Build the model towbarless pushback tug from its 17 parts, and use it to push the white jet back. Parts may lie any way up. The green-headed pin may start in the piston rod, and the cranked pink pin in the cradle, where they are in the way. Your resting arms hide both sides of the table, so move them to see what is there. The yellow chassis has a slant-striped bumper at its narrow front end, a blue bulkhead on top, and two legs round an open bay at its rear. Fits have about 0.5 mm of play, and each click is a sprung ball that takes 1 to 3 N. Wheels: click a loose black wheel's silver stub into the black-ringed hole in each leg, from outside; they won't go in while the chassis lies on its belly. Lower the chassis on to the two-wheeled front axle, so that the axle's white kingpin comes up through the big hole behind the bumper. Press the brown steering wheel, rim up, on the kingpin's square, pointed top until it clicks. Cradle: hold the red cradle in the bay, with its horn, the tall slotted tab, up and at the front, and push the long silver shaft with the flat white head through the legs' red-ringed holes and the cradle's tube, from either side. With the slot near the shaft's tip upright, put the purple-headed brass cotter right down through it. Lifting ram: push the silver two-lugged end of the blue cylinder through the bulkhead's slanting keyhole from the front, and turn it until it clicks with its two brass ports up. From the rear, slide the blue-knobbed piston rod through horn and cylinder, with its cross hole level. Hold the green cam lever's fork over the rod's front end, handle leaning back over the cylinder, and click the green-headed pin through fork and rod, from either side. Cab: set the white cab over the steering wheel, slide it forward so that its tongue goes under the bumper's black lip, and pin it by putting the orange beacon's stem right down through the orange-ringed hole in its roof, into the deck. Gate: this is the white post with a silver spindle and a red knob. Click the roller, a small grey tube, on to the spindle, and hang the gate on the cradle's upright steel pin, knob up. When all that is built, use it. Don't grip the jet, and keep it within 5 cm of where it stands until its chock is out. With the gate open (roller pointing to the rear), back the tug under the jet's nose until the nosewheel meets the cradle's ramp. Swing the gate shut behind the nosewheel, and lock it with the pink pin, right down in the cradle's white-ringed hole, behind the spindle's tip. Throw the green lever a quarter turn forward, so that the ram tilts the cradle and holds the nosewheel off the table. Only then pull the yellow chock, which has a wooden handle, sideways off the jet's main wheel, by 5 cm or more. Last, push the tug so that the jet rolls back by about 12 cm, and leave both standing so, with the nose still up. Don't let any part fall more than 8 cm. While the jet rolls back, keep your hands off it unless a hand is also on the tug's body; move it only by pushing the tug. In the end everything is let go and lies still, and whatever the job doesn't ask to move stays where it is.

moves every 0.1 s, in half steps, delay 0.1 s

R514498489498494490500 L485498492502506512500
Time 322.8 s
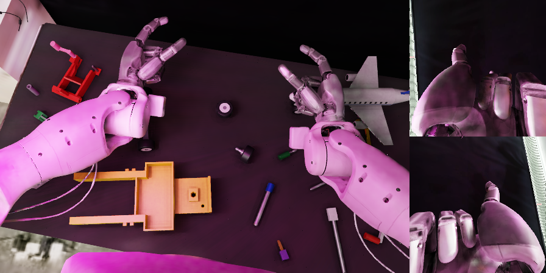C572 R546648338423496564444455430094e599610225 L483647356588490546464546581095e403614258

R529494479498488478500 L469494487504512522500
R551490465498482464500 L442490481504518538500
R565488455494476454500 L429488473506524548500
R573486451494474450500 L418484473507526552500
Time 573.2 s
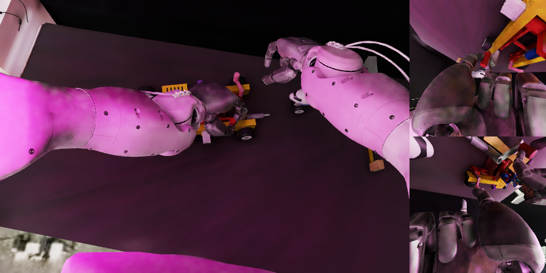C572 R537670346467594503476495403030e572584253 L517676314535593486531503595010e438574275

L500506500
L500508500e492512501
L500508500e492514501
L498508500
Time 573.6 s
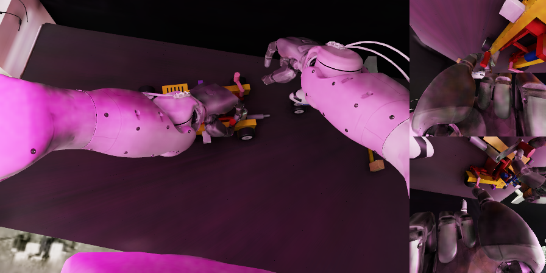C572 R537670346467594503476495403030e572584253 L518677313535593486531503595010e438575275

L500508500
L500508500
L500506500
L500506500
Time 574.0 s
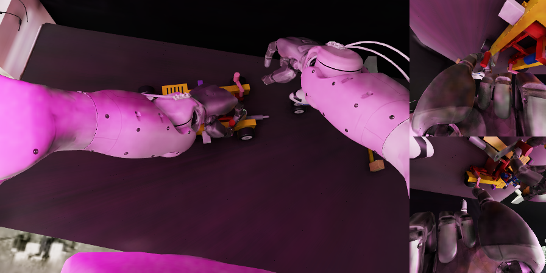C572 R537670346467594503476495403030e572584253 L518679313535593486531503595010e438576276

L500508500
L500508500
L500508500
L500508500
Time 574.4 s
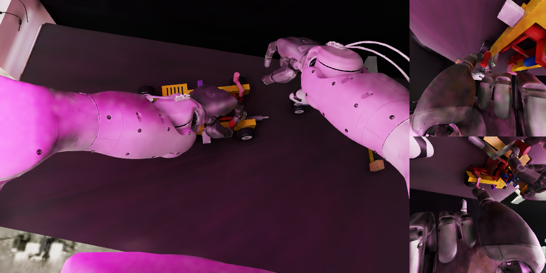C572 R537670346467594503476495403030e572584253 L518680314535593486531503595010e438578276

L500508500
L500506500
L500506500
L502508500
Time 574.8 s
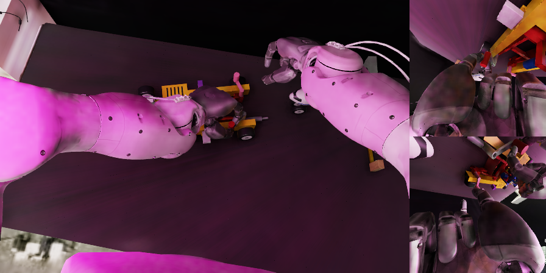C572 R537670346467594503476495403030e572584253 L518681314535593486531503595010e439579276

L502508500
L500508500e492512501
L500506500e492512501
L498508500
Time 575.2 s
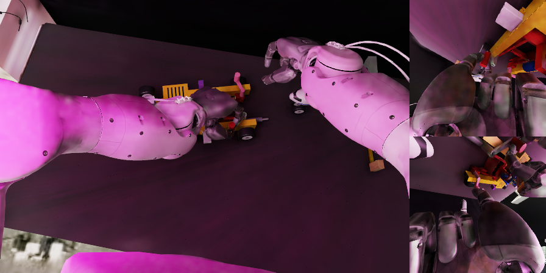C572 R537670346467594503476495403030e572584253 L518683313535593486531503595010e438580276

L498506500
L500500500
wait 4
L500502500500500500524
L500502500500500500524
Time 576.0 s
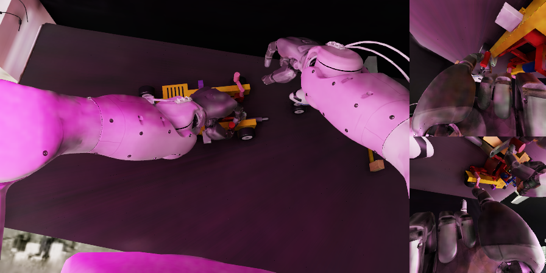C572 R537670346467594503476495403030e572584253 L518683314535593486531503595012e438581276

L500500500500500500517
hold
hold
hold
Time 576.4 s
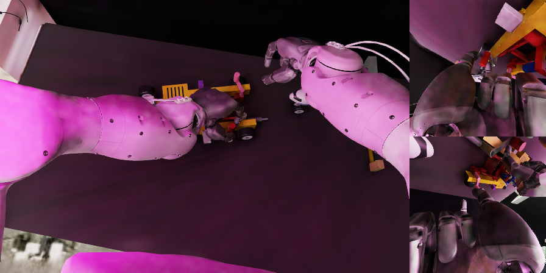C572 R537670346467594503476495403030e572584253 L518683314535593486531503595029e437580276

hold
L500486500
L500470500
L488446504500500498506
L478428504499498496506
L445424509495496493512
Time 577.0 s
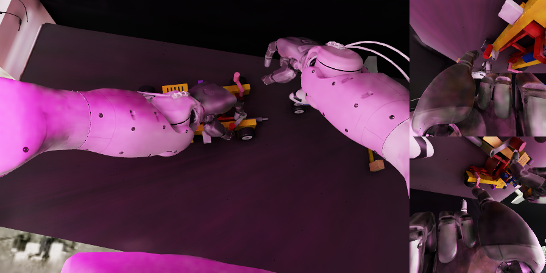C572 R537670346467594503476495403030e572584254 L516673313536592485530503595034e431574274

L415428514490494488510
R492504501 L399436517487490480515
R484506503 L393444518484486474512
R472510503 L388460521481482469516
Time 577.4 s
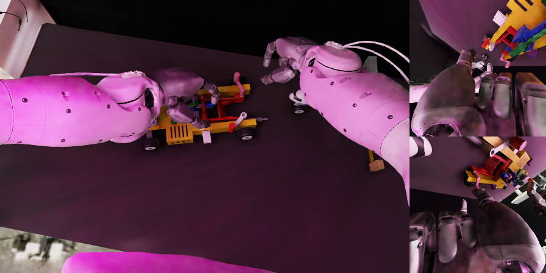C572 R536670347467594503477495403030e571585254 L496659316549585479525510596052e412568269

R466512506 L386470523482480466511
R464512506 L384488523486476468515
R463512506 L380502524488474467512
R463512506 L384522519491472469516
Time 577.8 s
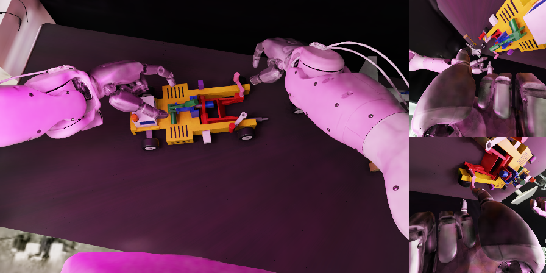C572 R529673348467594503477495403030e567587256 L471655322572567480512516598071e394573260

R464512506 L386534519495472472511
R474510504500500498500 L394554512501472480510
R482508501 L404568506505472483506e468572467
R492504499 L442586493506476487500e487582480
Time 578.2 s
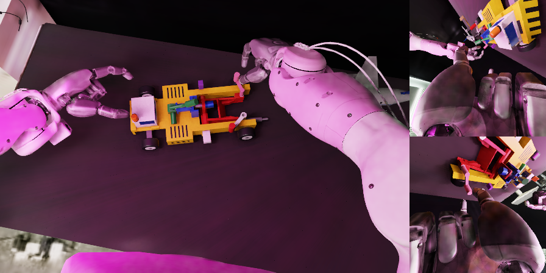C572 R523675349468595503477496403030e563590257 L449665325585553497494514599085e386585254

L471604485505480493500
L503578483504490497500
L518552487502496498500
L513524494
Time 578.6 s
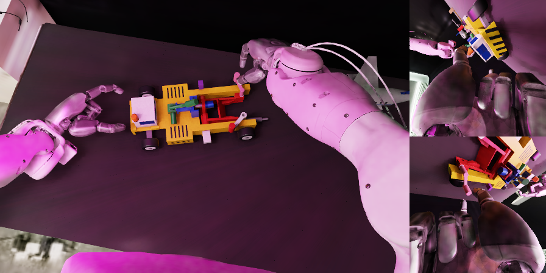C572 R523675349468595503477495403030e562590257 L447681323587550507485512598086e386597252

L503508495
hold
hold
R496510501 L511506502501500506500
R492518501 L521512503500500512500
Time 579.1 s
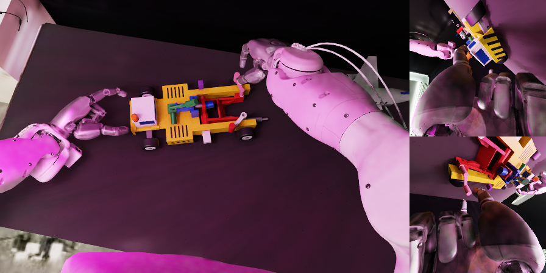C572 R523676349468595503476495403030e561591257 L448683323586551508484512598086e388600253

R488526500500502500500 L533518505500500512500
R486530500 L539522506500500510500e511518504
R488524500500500502496 L531516503499500504496e506522497
R492514501 L516512499
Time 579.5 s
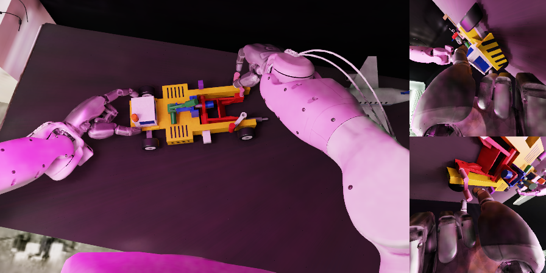C572 R520681349468595504475495403030e559595257 L455686324582557507484511598085e390601254

R496506501500500500486 L508504501500500500480
R494502501500500500488 L504498501500500500482
R496500501500500500481 L502498502500500500460
R500500500500500500486 L500498500500500500460e495504493
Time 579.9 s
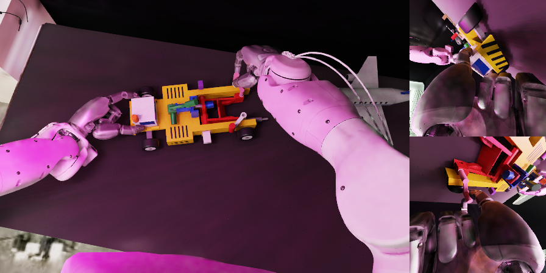C572 R519682350467594504475496403011e558596257 L457687324582557507484511598064e390603254

R500500500500500500491 L500500500500500500460e495504493
R500498500500500500491 L500502500500500500460
R500498500500500500491 L500500500500500500460
hold
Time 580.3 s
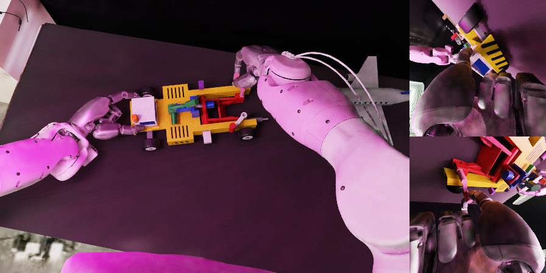C572 R519682349467594504475496403011e558596257 L457687324582557507484511598064e390603253

hold
hold
hold
R500494500
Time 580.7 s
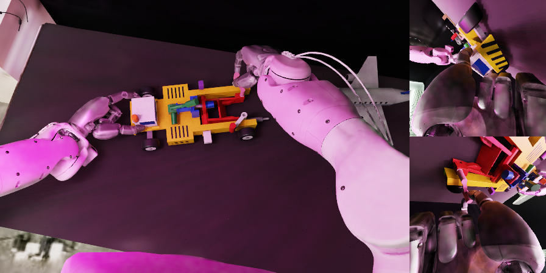C572 R519682349467594504475496403011e558596257 L457686324582557507484511598064e390603253

R500486500
R500476500
R500468502502500498491
R501466504
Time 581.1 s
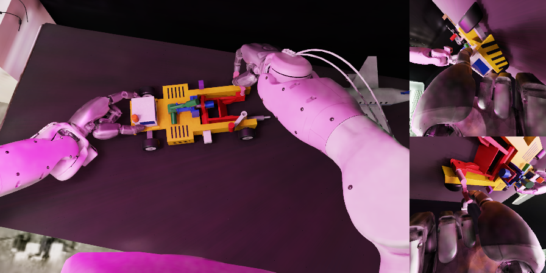C572 R519677349468595504476496403011e559592257 L457686324582557507484511598064e390603253

R501466504504502497491
R500474502504502497491
R501480504503502495491
R501490504
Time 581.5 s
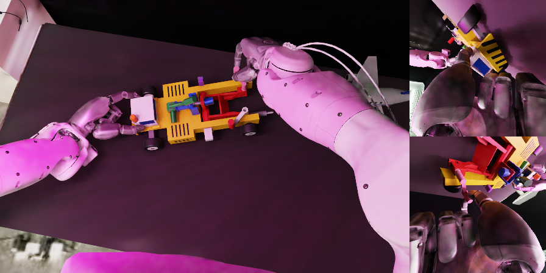C572 R518672349470595505475498403011e561588257 L457686324582557507484511598064e390603253

R503496504e508506499
Re510508496
hold
hold
